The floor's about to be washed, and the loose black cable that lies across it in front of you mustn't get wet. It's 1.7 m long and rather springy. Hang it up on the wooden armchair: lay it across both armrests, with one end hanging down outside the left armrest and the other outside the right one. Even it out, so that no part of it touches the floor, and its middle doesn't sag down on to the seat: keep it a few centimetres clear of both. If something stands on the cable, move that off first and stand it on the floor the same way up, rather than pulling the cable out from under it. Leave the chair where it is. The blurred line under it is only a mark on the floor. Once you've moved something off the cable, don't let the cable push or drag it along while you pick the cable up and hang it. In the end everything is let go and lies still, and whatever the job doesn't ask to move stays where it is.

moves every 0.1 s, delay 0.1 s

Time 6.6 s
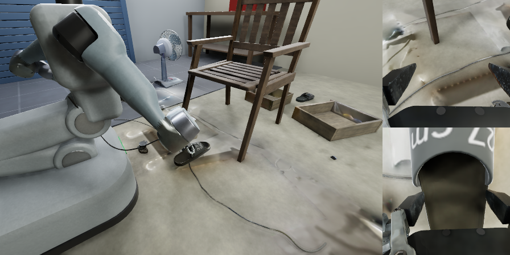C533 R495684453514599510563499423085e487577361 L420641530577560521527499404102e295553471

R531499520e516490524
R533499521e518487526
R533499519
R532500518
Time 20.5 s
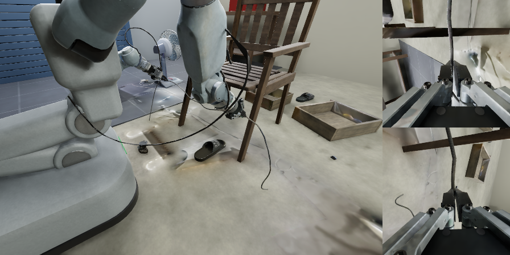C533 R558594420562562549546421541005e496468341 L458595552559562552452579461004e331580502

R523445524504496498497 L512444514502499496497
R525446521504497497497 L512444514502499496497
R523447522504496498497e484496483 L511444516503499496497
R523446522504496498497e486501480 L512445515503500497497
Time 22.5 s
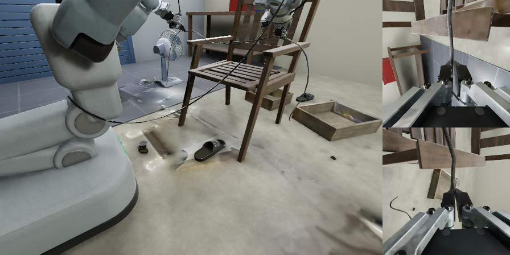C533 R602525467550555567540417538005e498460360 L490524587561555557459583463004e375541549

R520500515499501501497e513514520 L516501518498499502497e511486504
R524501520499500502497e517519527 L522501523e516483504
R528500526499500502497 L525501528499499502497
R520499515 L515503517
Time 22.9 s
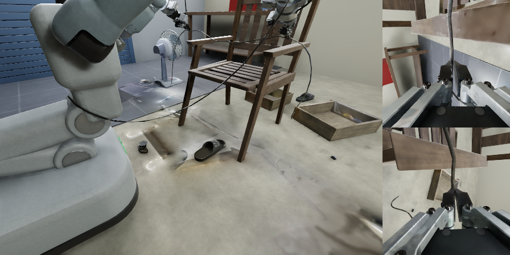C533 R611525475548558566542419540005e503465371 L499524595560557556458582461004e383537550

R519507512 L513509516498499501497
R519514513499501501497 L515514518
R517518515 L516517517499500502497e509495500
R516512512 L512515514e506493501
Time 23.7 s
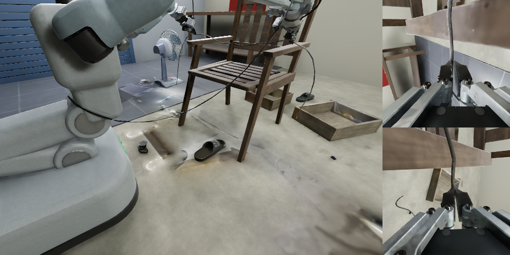C533 R621532484548559565543420541005e509476386 L508531605559559555456580460004e390536549

R503509502 L502510502
R502508502 L502509502
R502508501 L502509502e497498501
R502508501 L502509502e497497501
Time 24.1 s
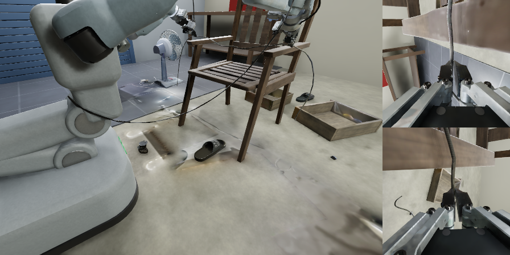C533 R622535484548559565543420541005e510478387 L509535605559560555456580459004e389537549

R502508501 L500508503
R501504501 L499504502
L499503501
Re502505499
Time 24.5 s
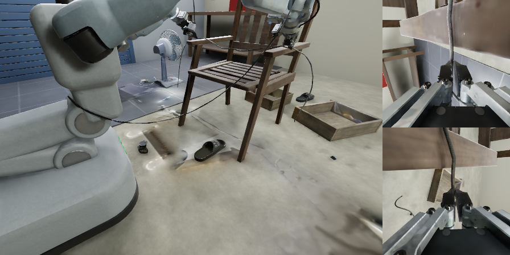C533 R622538485548559565544420541005e511479388 L510537605559560555456580460004e389537549

Re502505499
hold
R502502498
R502501498
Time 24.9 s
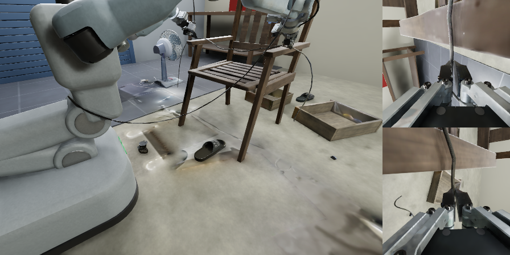C533 R622537485548559565543420541005e511480388 L509537605559560555456580460004e388537549

hold
hold
hold
hold
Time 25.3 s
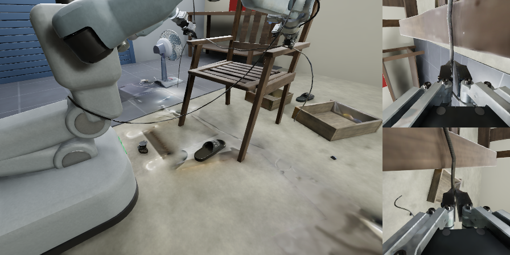C533 R622537485548559565543420541005e511480388 L509537606559560555456580459004e388537549

hold
R500500500500500500540 L500500500499500500540
R499500500500500500540 L499499500499500500540
R499499499500500500540 L499498499500500500540
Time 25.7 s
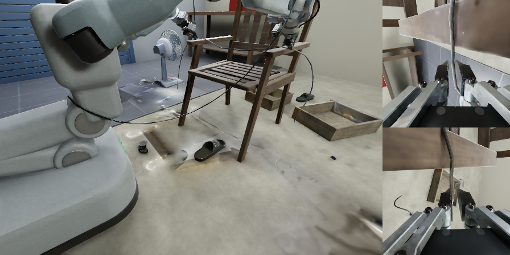C533 R622537485548559565543420541020e511480387 L509538606558560554456580459021e388537549

R499499499500499500540 L500498499500500500540
R494491495500499500540 L494491494500500500540
R489484489500500500540 L488484490500500500540
R483473482500500500533 L482472485500500499531
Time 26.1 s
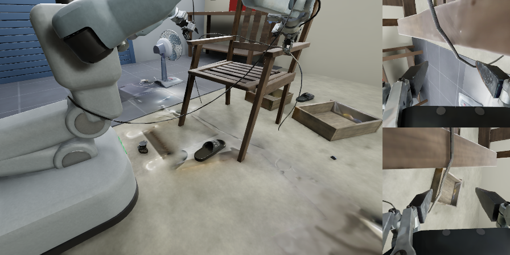C533 R621536483548559565544420541075e510478385 L507536604558561554456579458077e387536550

R478468479500500500520 L478466480500500499518
R476465477500500500509 L476462478501501499507
R475466477 L477462478e482479506
R479472480e488486468 L480468482e483478506
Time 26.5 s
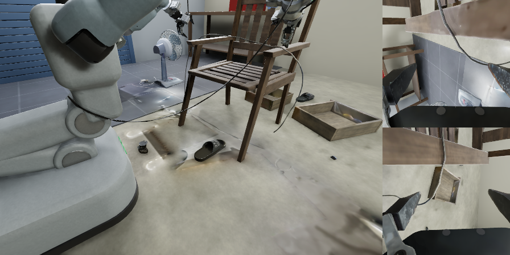C533 R614524474548559564544420541101e505468373 L498524597558561554456579458101e382531552

R483477484e490491473 L484474485
R488487495 L492487490
R494494501 L499494496
R497500502
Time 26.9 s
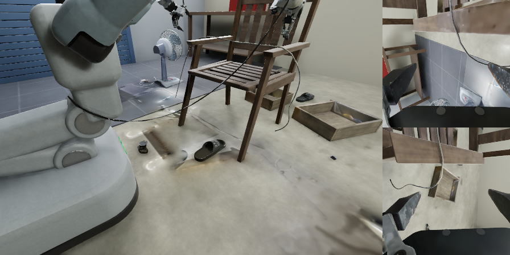C533 R609516468548559564544420541101e502464364 L493516593559560555456580459101e378526553

hold
hold
hold
hold
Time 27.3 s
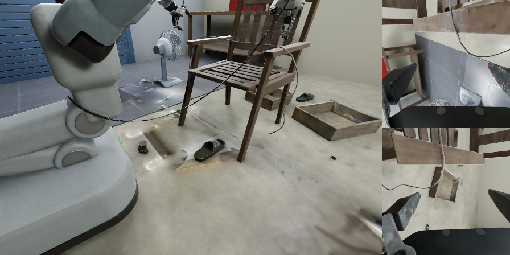C533 R608517469548559565544420541101e502464364 L493516593559560555456580459101e378526553

hold
hold
hold
hold
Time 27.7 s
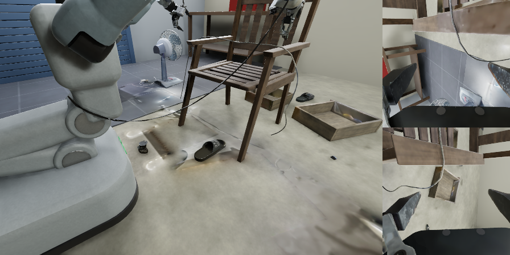C533 R608516469548559565544420541101e502464364 L493516593559560555456580459101e378526553

hold
hold
hold
hold
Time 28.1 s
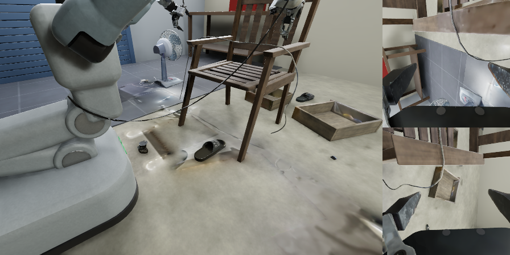C533 R608516469548559565544420541101e502464364 L493516593559560555456580459101e378526553

hold
hold
hold
hold
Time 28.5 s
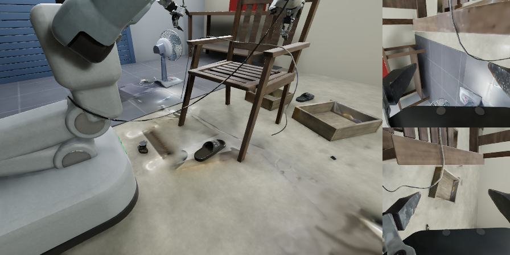C533 R608516469548559565544420541101e502464364 L493516593559560554456580459101e378526553

hold
hold
hold
hold
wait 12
done
